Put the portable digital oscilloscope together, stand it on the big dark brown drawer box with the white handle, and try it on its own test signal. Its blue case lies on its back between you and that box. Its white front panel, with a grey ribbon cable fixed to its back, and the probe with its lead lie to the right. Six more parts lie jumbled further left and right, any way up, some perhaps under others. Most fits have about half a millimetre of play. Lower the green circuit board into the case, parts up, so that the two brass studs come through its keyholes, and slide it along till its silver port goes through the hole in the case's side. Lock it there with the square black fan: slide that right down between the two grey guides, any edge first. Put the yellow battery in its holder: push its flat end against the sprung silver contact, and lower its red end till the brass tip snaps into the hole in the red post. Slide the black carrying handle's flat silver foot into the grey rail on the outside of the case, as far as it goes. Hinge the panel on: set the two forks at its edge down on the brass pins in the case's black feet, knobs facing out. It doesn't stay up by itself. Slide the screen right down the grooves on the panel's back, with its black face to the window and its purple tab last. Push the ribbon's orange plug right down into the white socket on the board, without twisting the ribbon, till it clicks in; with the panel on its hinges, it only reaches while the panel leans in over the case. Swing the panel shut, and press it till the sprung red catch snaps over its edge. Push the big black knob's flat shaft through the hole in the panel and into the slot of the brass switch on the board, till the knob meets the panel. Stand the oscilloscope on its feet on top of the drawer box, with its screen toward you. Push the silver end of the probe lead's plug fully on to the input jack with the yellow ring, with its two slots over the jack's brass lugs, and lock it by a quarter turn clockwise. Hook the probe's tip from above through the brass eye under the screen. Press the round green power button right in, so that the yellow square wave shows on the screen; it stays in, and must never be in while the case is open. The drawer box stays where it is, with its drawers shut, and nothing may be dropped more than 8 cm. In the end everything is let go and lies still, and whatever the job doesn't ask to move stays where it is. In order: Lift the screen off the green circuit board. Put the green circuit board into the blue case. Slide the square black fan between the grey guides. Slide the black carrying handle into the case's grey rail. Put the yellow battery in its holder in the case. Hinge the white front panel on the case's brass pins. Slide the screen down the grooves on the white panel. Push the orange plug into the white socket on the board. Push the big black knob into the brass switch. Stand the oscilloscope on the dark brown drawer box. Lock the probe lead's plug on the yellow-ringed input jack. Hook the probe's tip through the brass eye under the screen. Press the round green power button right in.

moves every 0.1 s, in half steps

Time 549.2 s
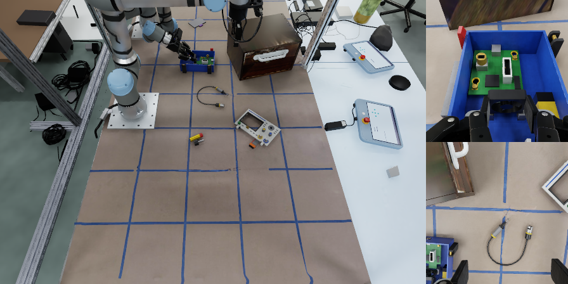C561 R521670471497600498504498400088 L467741530579562494493499400042

L500510500
L500510500
L502510498
L502510498
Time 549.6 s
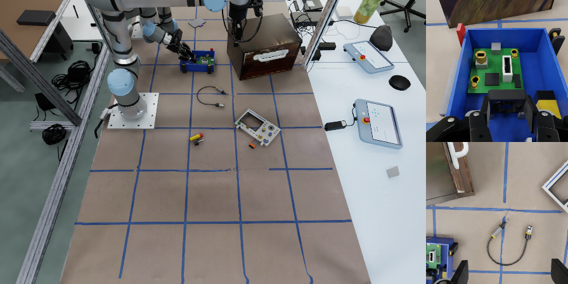C561 R521670471497600498504498400088 L467742530579562494493499400042

L502508498
L502508498
L500508500
L500508500
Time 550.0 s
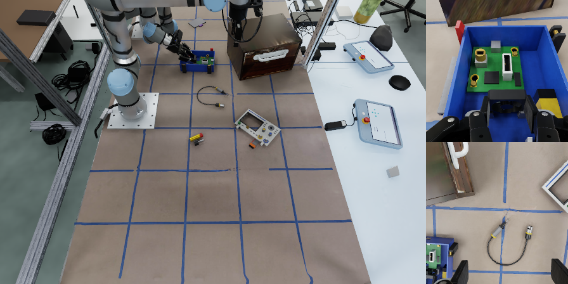C561 R521670471497600498504498400088 L467743530579562494493499400042

L500506500
L500506500
L502506500
L502508500
